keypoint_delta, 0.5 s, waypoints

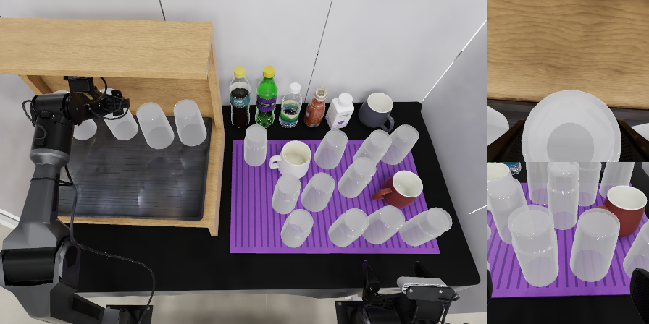R 307 673 101, 2 49 87, 100 1 -3, 101. L -332 597 478, -2 74 67, 100 0 4, 60. Camera 865, -1 89 46, 100 1 0

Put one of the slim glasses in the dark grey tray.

R500500500 L500517509459498500541498504
